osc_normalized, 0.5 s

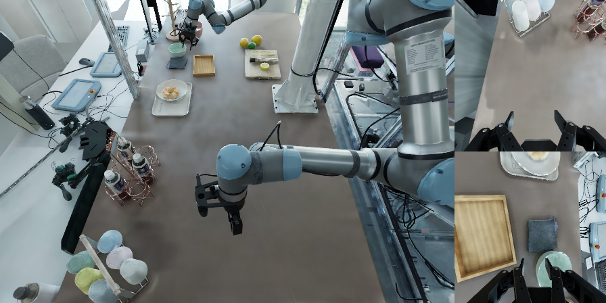R 701 -401 107, 31 -2 -95, 95 -7 31, 50. L 374 866 276, 0 6 -100, 23 -97 -6, 88. Camera 381 1129 1006, 1 -58 -81, -100 -3 0

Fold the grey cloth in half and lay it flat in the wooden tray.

[0.070, 0.103, -0.115, 0.001, 0.010, -0.006, -0.14, 0.000, 0.000, 0.000, 0.000, 0.000, 0.000, -1.00]
